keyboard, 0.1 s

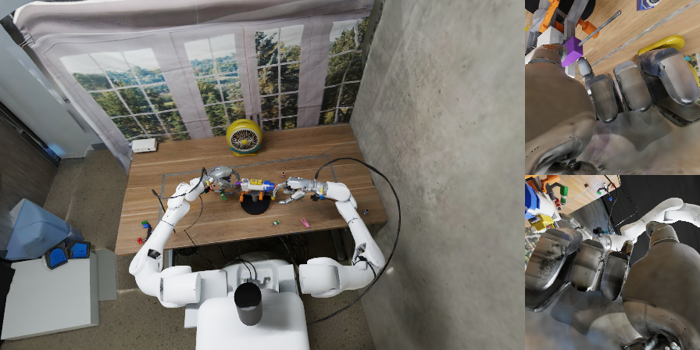R 56 1093 582, -75 45 -48, 63 25 -74, 26, tips -36 -147 238, -35 -184 238, -11 -149 138, 8 -150 135, 27 -154 126. L -145 1215 744, 49 87 -1, 13 -6 99, 17, tips -51 153 231, -49 178 231, -27 152 133, -6 155 129, 17 164 122. Camera 1406, -1 84 55, 100 1 0

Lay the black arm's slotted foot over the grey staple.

R> d14 f9 w2 i1 e2 l1 x1 L> a4 r6 z2
